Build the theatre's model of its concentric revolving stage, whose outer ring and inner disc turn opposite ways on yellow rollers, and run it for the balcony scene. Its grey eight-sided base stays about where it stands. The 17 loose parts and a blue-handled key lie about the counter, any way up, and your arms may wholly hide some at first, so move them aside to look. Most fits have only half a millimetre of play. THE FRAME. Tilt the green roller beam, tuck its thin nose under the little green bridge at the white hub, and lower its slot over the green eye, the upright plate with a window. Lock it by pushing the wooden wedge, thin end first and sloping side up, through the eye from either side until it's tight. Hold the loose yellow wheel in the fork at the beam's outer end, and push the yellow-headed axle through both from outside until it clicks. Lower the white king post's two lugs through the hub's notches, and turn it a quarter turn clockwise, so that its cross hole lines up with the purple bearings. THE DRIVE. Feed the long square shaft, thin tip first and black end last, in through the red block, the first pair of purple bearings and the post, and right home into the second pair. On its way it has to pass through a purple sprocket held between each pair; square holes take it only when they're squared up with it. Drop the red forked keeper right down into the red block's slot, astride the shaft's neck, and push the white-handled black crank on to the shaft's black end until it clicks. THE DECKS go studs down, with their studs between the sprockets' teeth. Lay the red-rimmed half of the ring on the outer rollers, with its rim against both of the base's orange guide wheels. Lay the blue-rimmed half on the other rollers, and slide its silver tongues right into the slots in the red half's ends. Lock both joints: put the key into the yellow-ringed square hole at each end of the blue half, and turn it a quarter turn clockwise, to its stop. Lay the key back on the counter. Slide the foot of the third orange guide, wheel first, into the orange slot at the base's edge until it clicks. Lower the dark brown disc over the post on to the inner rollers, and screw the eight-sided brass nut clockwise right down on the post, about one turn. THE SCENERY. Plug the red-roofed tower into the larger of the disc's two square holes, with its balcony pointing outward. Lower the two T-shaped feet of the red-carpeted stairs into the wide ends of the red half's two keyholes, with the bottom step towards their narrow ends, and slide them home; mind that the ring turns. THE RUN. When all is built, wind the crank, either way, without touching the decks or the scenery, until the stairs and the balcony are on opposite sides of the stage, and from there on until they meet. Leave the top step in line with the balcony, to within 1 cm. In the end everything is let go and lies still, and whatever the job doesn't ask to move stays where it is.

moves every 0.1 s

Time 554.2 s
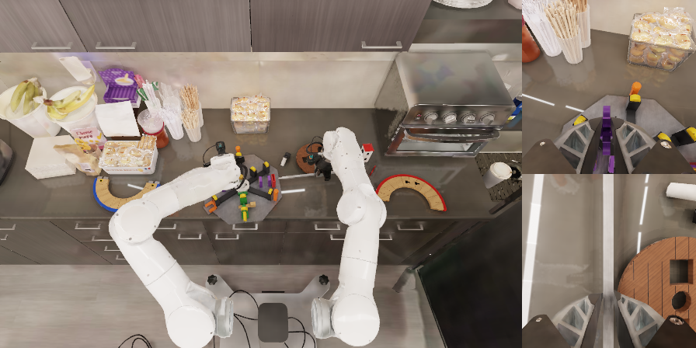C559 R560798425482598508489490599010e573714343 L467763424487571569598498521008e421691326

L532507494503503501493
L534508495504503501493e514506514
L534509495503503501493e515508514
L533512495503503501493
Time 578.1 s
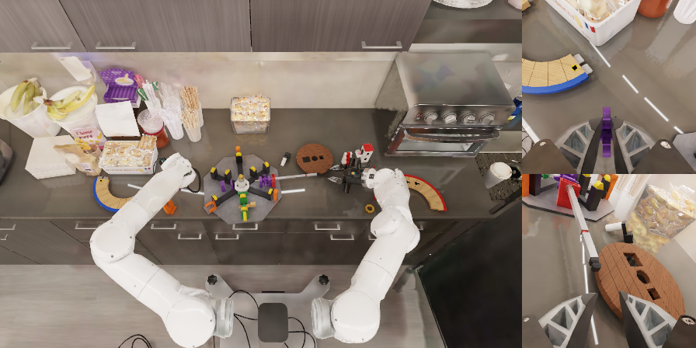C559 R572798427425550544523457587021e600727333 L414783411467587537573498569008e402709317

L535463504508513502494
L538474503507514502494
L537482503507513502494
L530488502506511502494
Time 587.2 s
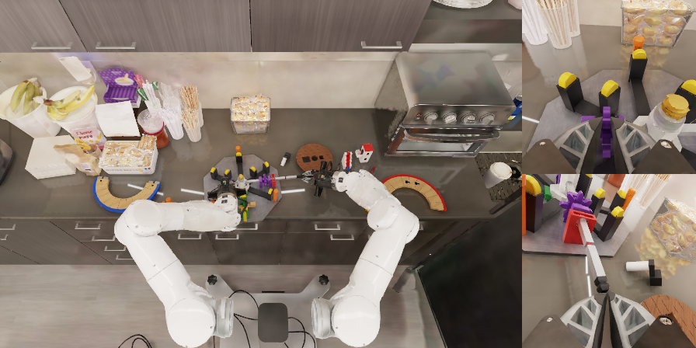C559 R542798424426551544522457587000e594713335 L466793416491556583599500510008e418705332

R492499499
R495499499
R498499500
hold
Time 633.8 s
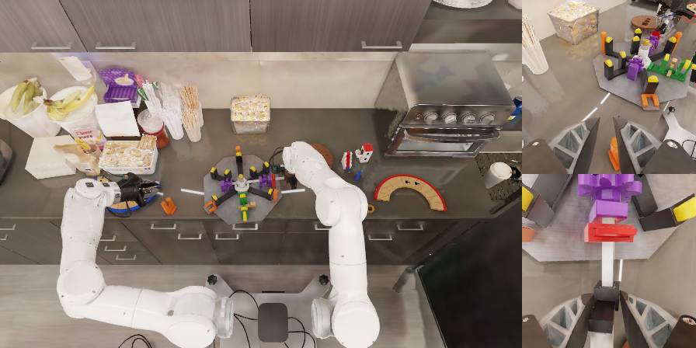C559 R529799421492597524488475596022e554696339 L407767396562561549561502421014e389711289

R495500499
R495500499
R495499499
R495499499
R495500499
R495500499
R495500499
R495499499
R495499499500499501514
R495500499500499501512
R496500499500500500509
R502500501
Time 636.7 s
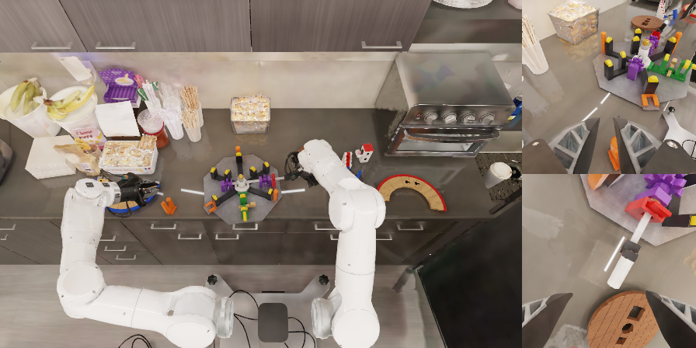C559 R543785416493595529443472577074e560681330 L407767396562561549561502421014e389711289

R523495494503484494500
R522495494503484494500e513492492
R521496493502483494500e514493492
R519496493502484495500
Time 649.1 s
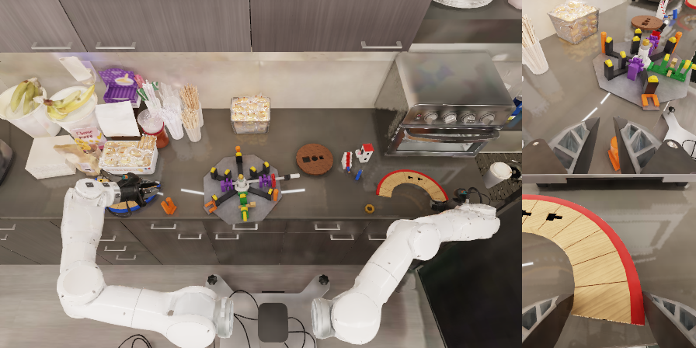C559 R683798392505577564600499493060e609722325 L407767396562561549561502421014e389711289

hold
R501498501
R501498501
R501498501
hold
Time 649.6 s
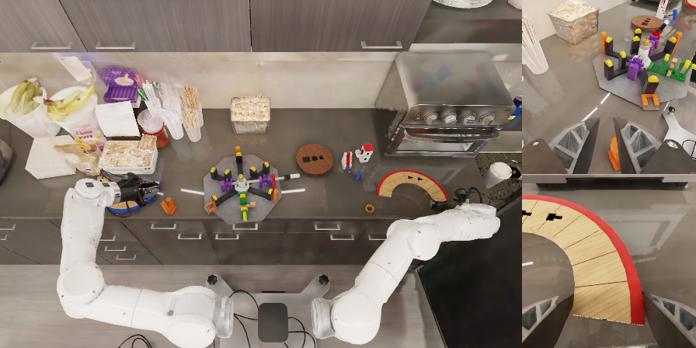C559 R684797392505577564600499493060e607721326 L407767396562561549561502421014e389711289

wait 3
R483485501500502500490
R467471501500504500490
R457463505500504500490
R458464502499504500490e443475527
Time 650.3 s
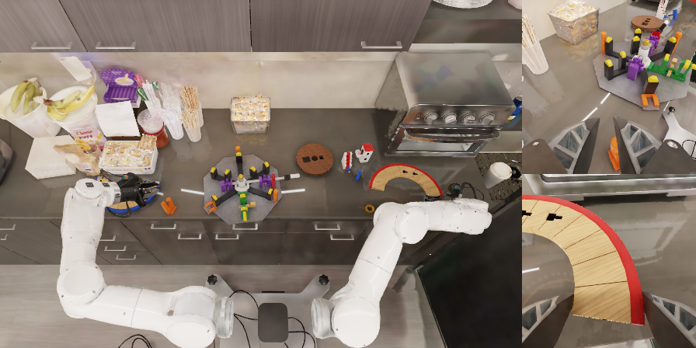C559 R671786392508576564599500487060e594708333 L407767396562561549561502421014e389711289

R458466502499504500490e440486525
R458470500498504498490
R461476500499504499490
R464480502499504500490
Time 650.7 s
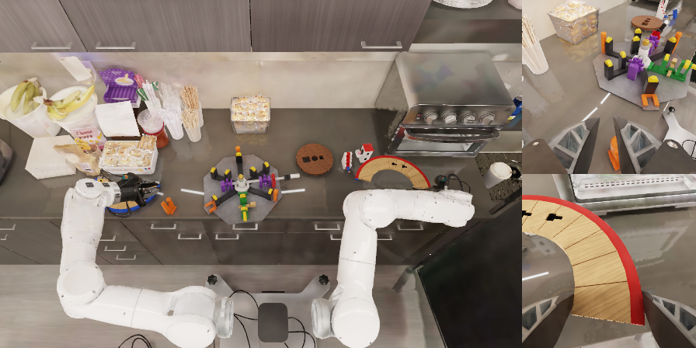C559 R655775392513577562598499481060e572701340 L407767396562561549561502421014e389711289

R467484501499503500490e458497505
R467485502500503499490e457501504
R467489500499504499490
R466488501499503500490
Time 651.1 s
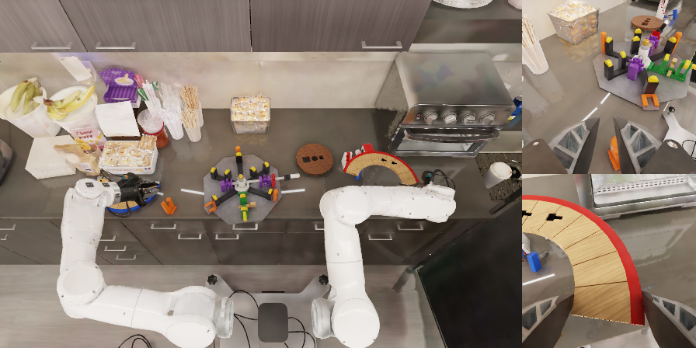C559 R642770393516578560597499475060e555699341 L407767396562561549561502421014e389711289

R465487502500503500490
R465489501500503499490
R465491501500503499490
R464493501500503500490
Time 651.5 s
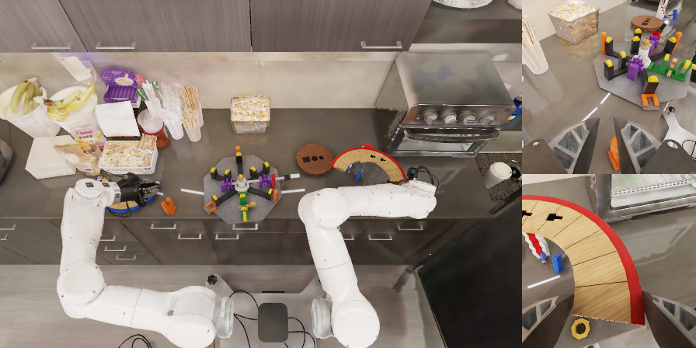C559 R628766393520578559595499470060e540696337 L407767396562561549561502421014e389711289

R463494502500503500490
R463495502500503500490
R463496501500502499490
R463496501500502499490
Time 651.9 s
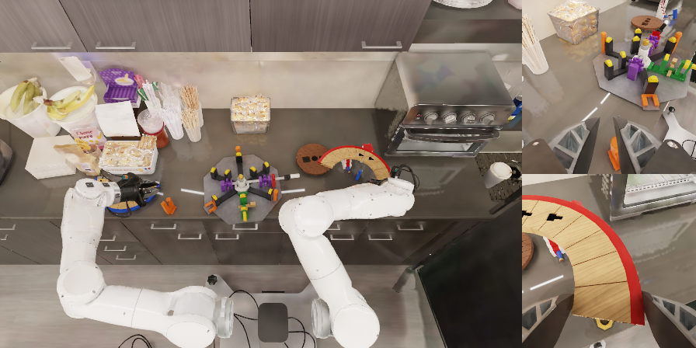C559 R615764393524578558593497465060e528690328 L407767396562561549561502421014e389711289

R459495503501502502490
R459498502500502502490e499460461
R460499501500502501490e500467464
R460499502501502501490
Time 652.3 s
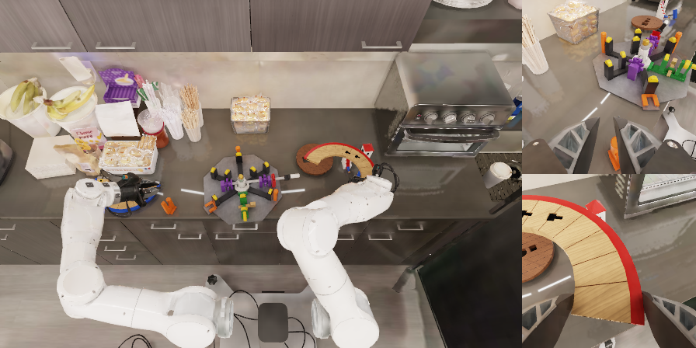C559 R599763394526578557592498460060e527674313 L407767396562561549561502421014e389711289

R460500502500502501490
R461501501499502500490e500484474
R462500502500502500490e502485477
R461501502501502500490
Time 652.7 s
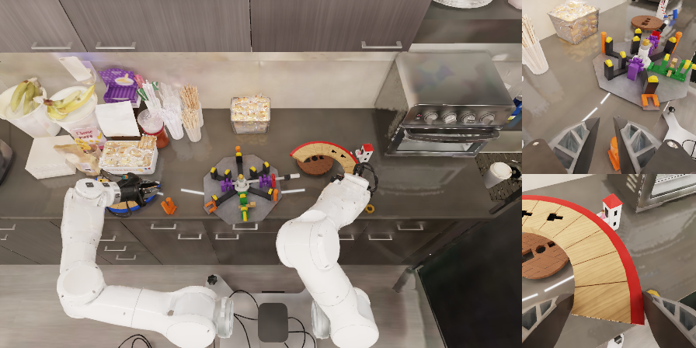C559 R584763394529578555589499455060e526669303 L407767396562561549561502421014e389711289

R462501501501502500490
R463502501500502499490e501493486
R463502501500502499490e503493489
R460502503500502501490
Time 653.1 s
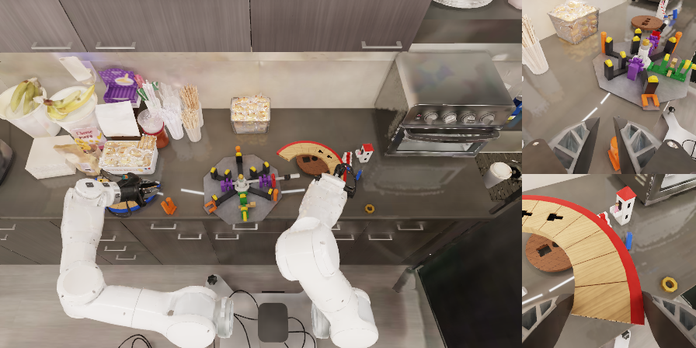C559 R570764394532578554587498451060e525667298 L407767396562561549561502421014e389711289

R463501503500502500490
R464501503501502499490e501498496
R463503502501502499490e504497499
R462504502500502500490
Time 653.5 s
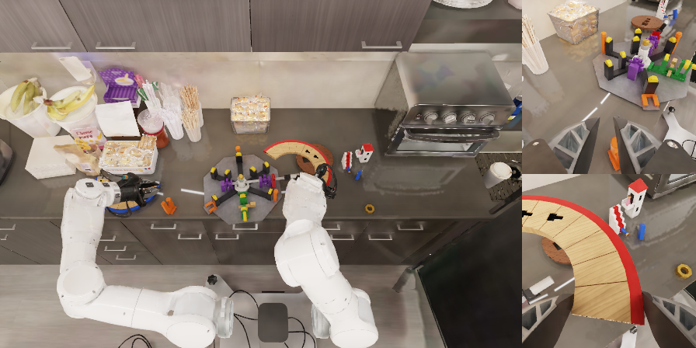C559 R555765395535578552584498446060e525667297 L407767396562561549561502421014e389711289

R462505502501503500490
R463506502501503499490e502502508
R464508501500502500490e505502511
R463509502500502501490
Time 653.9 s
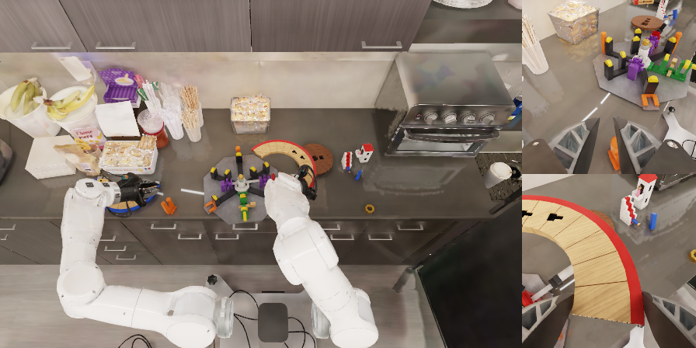C559 R541768395538577551581499442060e524668300 L407767396562561549561502421014e389711289

R463509502500503500490
R464509502501503499490e499508516
R464510502501502499490e503508519
R463513501500502500490
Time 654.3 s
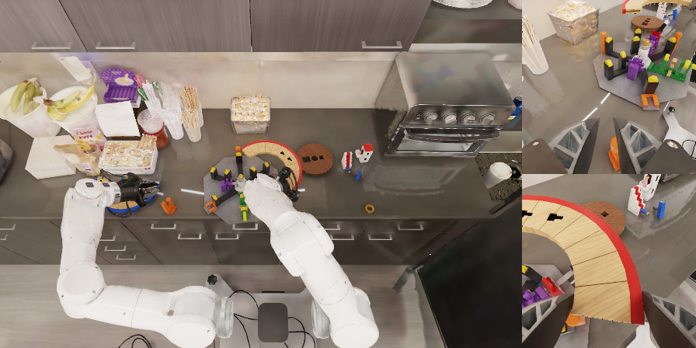C559 R527772396542576549578498437060e523672306 L407767396562561549561502421014e389711289

R465513501500503500490
R466514501500503500490e501516524
R466516502501502500490e503519527
R469516501500502500490
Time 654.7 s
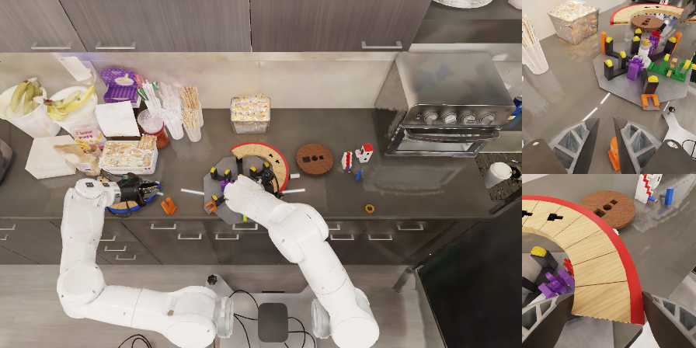C559 R514777396545576548574498433060e523679315 L407767396562561549561502421014e389711289

R480511500
R483508501501501500490
R484507502e503514516
R483509500500501500490
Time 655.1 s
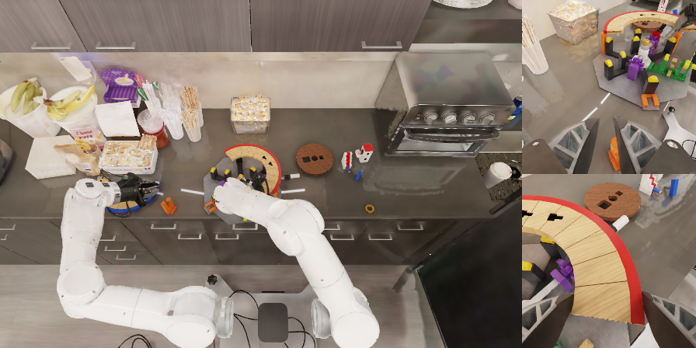C559 R507781397546576547573498432060e522685320 L407767396562561549561502421014e389711289

R487507500
R489505501
R492504501
R493503501501501500490e506509511
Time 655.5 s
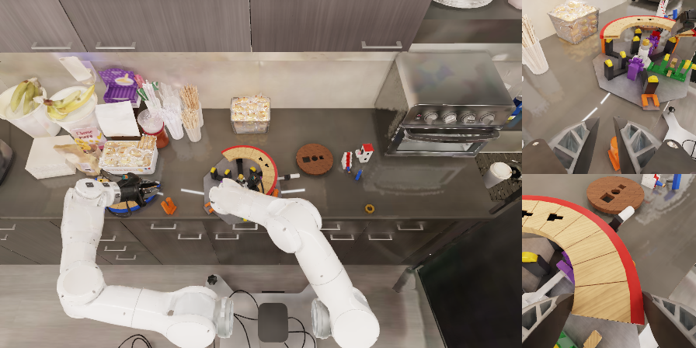C559 R504783397546576546572498431060e522688323 L407767396562561549561502421014e389711289

R493503501e507510512
R492505500
R493503500
R495501501
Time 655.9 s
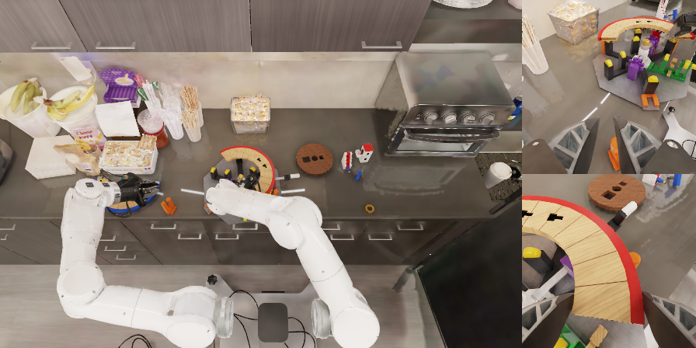C559 R501785397546576546571499430060e523691326 L407767396562561549561502421014e389711289

R498500501e506506508
Re507505508
hold
hold
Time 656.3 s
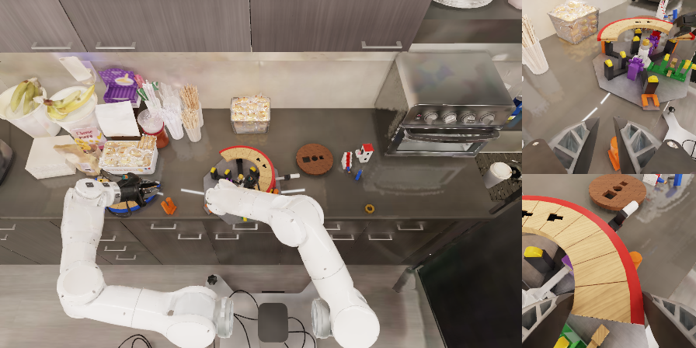C559 R501785397547576546572499430060e524692328 L407767396562561549561502421014e389711289

hold
hold
hold
hold
hold
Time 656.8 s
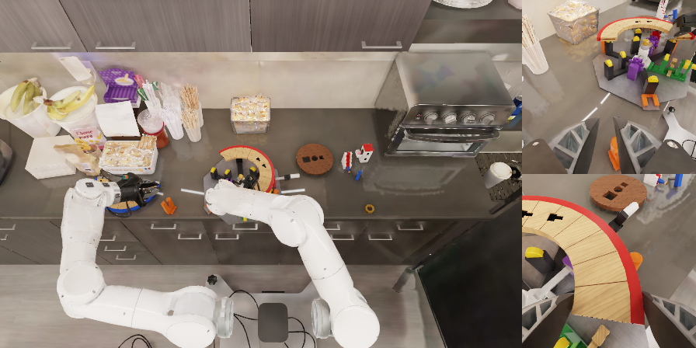C559 R501784397547575547572499430060e524692328 L407767396562561549561502421014e389711289

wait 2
R501503499
R501505499
R501505500
R502505500499500501490e511506511
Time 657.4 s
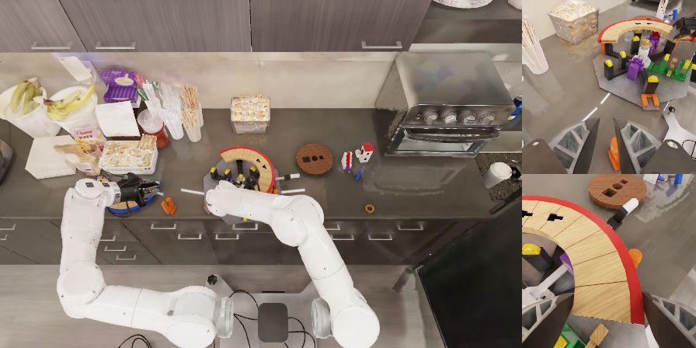C559 R501786397547575547572499431060e525693328 L407767396562561549561502421014e389711289

R502506500e514507512
R501506498
R500505499
R500506501
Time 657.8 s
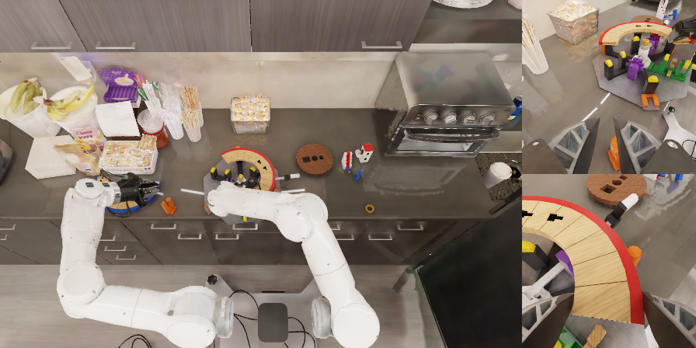C559 R502788396546576545572498430060e528695332 L407767396562561549561502421014e389711289

R500504501e506506506
R501504502e507506507
R500506500
R500506500
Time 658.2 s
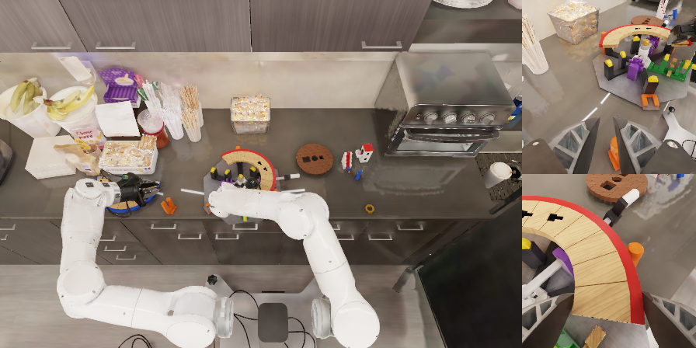C559 R502790397546576546572498430060e529698333 L407767396562561549561502421014e389711289

R500505502
R501505502
R501505501
R500500500
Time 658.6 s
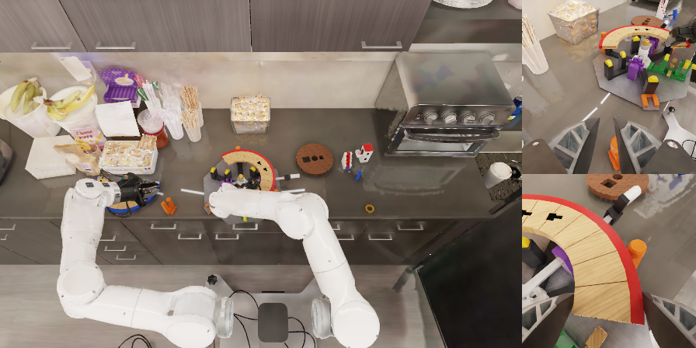C559 R502792397546576546572499430060e529698334 L407767396562561549561502421014e389711289

R500500500
hold
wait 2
R500500500500500500514
R500500500500500500510
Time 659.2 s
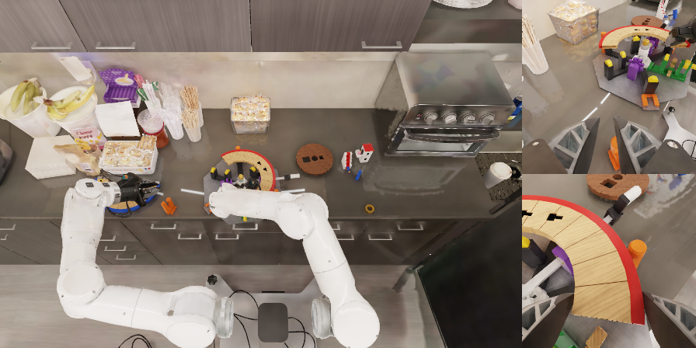C559 R502792397546576546572499430066e529698334 L407767396562561549561502421014e389711289

R500500500500500500507
hold
hold
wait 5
R496487495500500500508 L492505500500501507540
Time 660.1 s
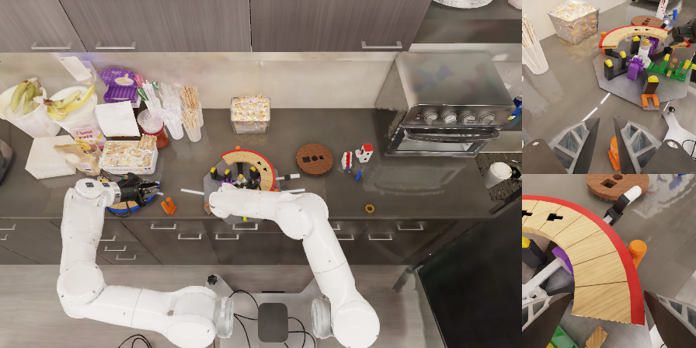C559 R502791397546576546572499430071e529698333 L406767395561563549560503420021e389711290

R491473491500500500508 L485510499500503515540
R492481493500500500505 L490505500500502510540
R498487495502496501500 L491506500500502510528
R503484495504493501500 L485510500499503516515
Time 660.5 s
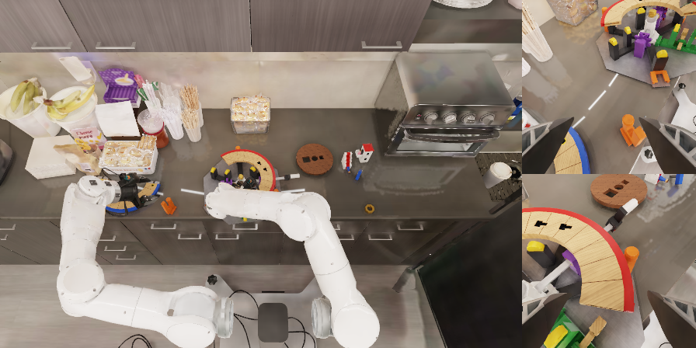C559 R500783394544575549574501433077e531692331 L400771395550573546556514418071e390707290

R509485498506490501500 L484510500499504518505
R513492499507487501500 L484510500499505517500
R518495498507485500500 L483511499498505517500
R519495498508484499500 L482512499498504517500
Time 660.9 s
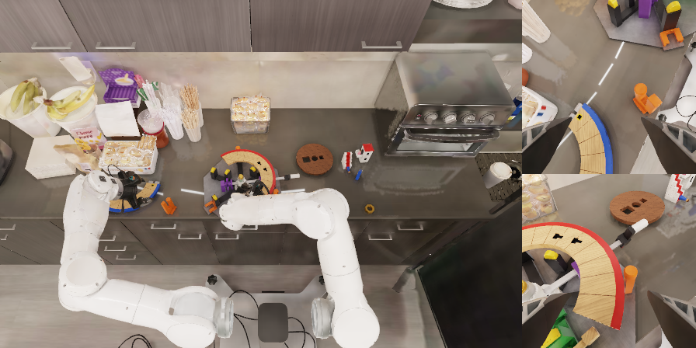C559 R505779395531569565586508450077e540683328 L393775396532585543545526415074e393702293

R520496498508485499500e516478486 L482513499497505517500
R521496498507486498500e510478483 L481513498496506517500
R523494500507486497500 L480513499496506517500
R522495500506485497500 L479514499495505517500
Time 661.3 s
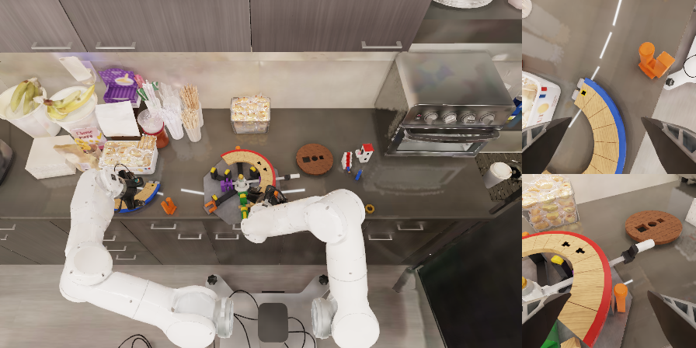C559 R512777395516560578595510472077e545675323 L385781395512592536531531410074e396697298

R523496499505485496500e505482481 L479514499495505516500
R524496499505485496500e498482478 L479513499495506516500e508496514
R526495499506484494500 L479513498493506516500
R526495499505484494500 L480511500493506516500
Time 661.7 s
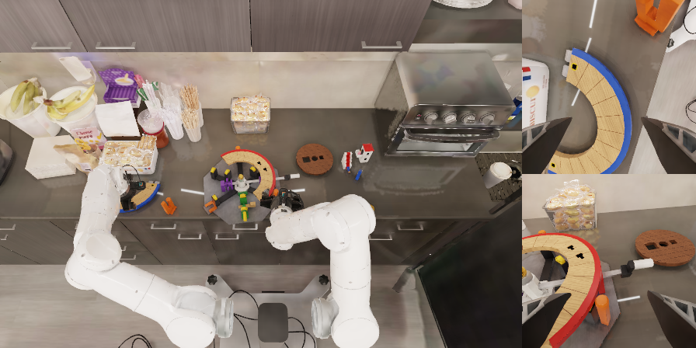C559 R520775395499553585600506497077e547669316 L376786395492596528515529405074e400695305

R527495499503485495500e498489483 L480510501494506516500
R527495499502485495500e491490482 L481512499493506515500
R529495499502485494500 L481512498492505515500
R529495500501485494500 L482510499491505515500
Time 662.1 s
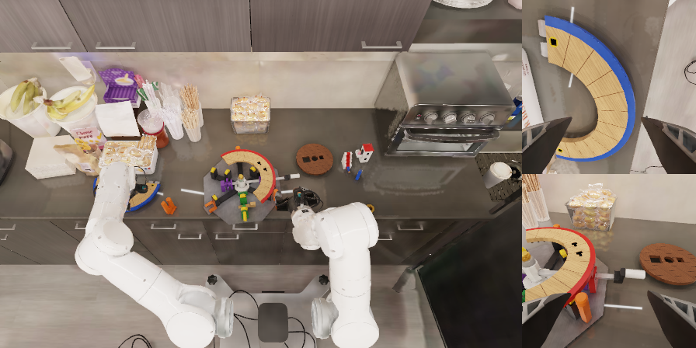C559 R529773394481551584597500522077e545666310 L368791395473594519501520402074e406694313

R529495500501485494500e469503491 L482510499491506515500
R529495500500485494500 L481511499490506515500
R529495501499485494500 L481511498490505514500
R527495501498484495500e478518514 L481510499490505514500
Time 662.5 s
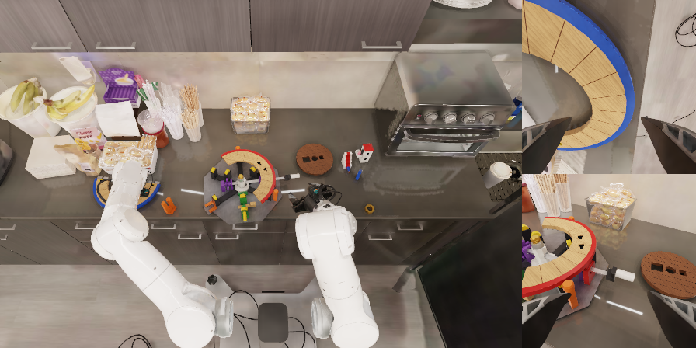C559 R539770393464554576589495546077e536669311 L361795395454588509490505401074e412697322

R526496501498484496500 L488505499494503509500
R526496502497485496500 L496501500498500503500
R524497501496486498500e501518523
R520497502497488499500
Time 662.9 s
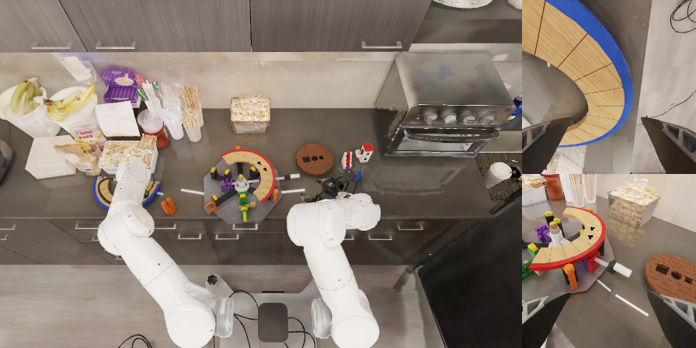C559 R547768393449558563576495565077e533676319 L358796394450586507489501401074e414698325

R517498502498491499500
R510499501498495499500e501511511
R508500500498496500500e498511510
R507501499498495500500
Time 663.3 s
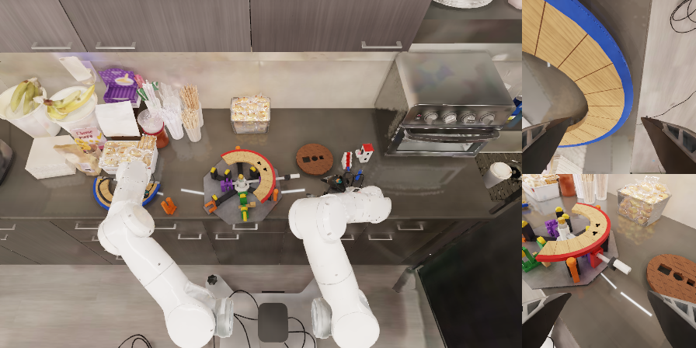C559 R551767393444560557569497572077e535679324 L358796394450586507489501401074e414698325

R509500501498495500500
R508500500498495500500
R508500500498495500500e506508509
R507500500498495500500e505509510
